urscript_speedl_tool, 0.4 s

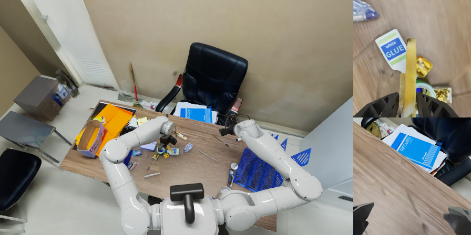R 286 1037 579, -19 82 54, 93 -2 36, 79. L -92 1165 532, 0 100 -2, -50 -2 -86, 16. Camera 1284, -2 84 54, 100 2 0

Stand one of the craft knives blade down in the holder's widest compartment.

speedl(in_tool([0.000, 0.000, 0.000, 0.00, 0.00, 0.00]), a=5) # right
rq_move(0) # right
speedl(in_tool([-0.125, -0.011, -0.034, -0.03, -0.45, 0.02]), a=5) # left
rq_move(255) # left
